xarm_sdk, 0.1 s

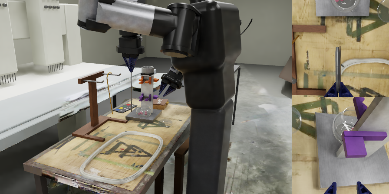R 258 -171 100, 17 80 -58, 94 5 34, 23. L 284 73 271, 4 -17 -99, -98 -20 -1, 4. Camera -344 993 497, 49 -82 -30, -86 -52 0
right.set_servo_cartesian([257.9, -170.8, 100.0, 149.3, -47.6, 116.8])
right.set_gripper_position(189)
left.set_servo_cartesian([284.1, 73.3, 271.4, -179.5, -9.9, -78.8])
left.set_gripper_position(31)

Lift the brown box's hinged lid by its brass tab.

right.set_servo_cartesian([253.7, -169.5, 92.6, 148.3, -45.3, 117.5])
right.set_gripper_position(197)
left.set_servo_cartesian([283.0, 87.3, 271.4, -179.1, -10.4, -79.3])
left.set_gripper_position(0)
